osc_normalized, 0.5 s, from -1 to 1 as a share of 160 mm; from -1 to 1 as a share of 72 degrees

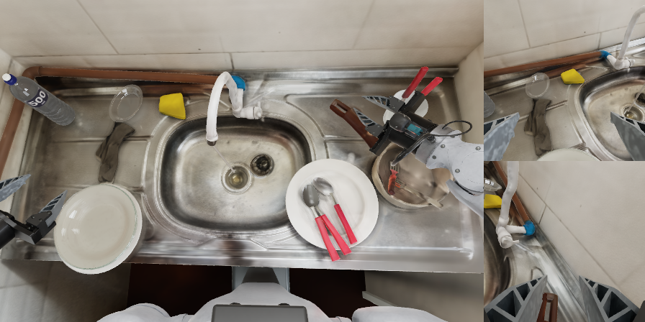R 444 -223 214, 70 60 -39, 71 -56 42, 27. L 253 403 285, 76 -29 -58, -37 -93 -1, 83. Camera 157 1 837, 26 5 -97, 0 -100 -6

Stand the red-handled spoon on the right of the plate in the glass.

[-0.212, 0.046, -0.150, -0.196, 0.050, 0.199, 0.34, 0.000, 0.000, 0.000, 0.000, 0.000, 0.000, -1.00]
